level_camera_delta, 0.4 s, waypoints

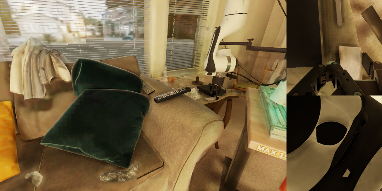R 531 451 943, 4 100 2, 31 1 -95, 43. Camera 462, 0 42 91, 100 0 0

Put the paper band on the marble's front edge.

R501499499500500500513
